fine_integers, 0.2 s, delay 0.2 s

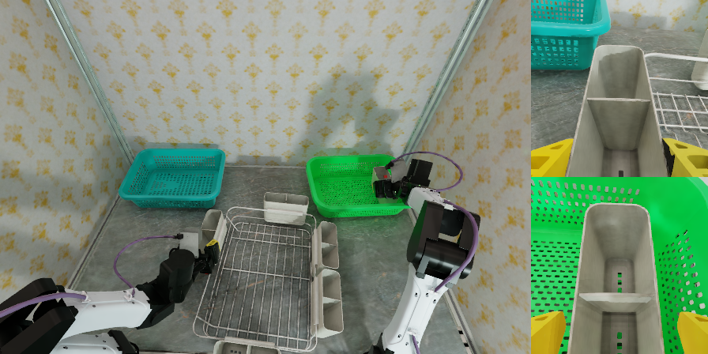R 559 -468 99, 77 -3 -64, 7 -99 12, 73. L 303 154 108, 93 -16 -34, -11 -98 15, 51. Camera -100 -41 810, 70 2 -72, 3 -100 0
55917,-46794,9867,27666,1803,12915,7350,30279,15449,10825,24255,-162,16889,5125

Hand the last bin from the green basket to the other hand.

55911,-46791,9861,27669,1803,12911,7053,30295,15434,10832,24277,-235,16913,1764
